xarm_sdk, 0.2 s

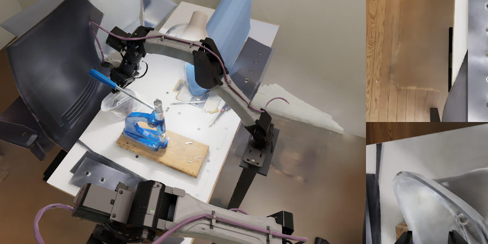R 556 -174 151, 35 46 -82, -5 -86 -50, 22. L 270 278 323, 49 2 -87, 3 -100 0, 90. Camera 53 369 977, 22 -51 -83, -92 -39 0
right.set_servo_cartesian([556.4, -173.9, 151.4, -148.5, -15.9, -13.2])
right.set_gripper_position(205)
left.set_servo_cartesian([269.8, 277.6, 323.1, -179.8, -29.2, 1.5])
left.set_gripper_position(850)

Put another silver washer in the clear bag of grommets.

right.set_servo_cartesian([547.4, -195.7, 191.2, -150.4, -25.7, -14.1])
right.set_gripper_position(202)
left.set_servo_cartesian([269.7, 277.5, 323.1, -179.8, -29.2, 1.5])
